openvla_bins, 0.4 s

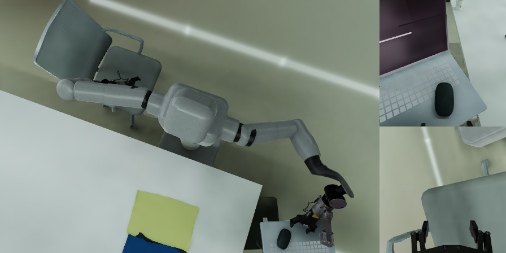R -354 -279 1493, 41 -22 88, -52 74 43, 70. L 512 467 1046, -26 76 59, -93 -36 6, 70. Camera 1367, 0 -17 -99

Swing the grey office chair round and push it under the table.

115 101 123 134 124 126 254 128 128 128 128 128 128 254
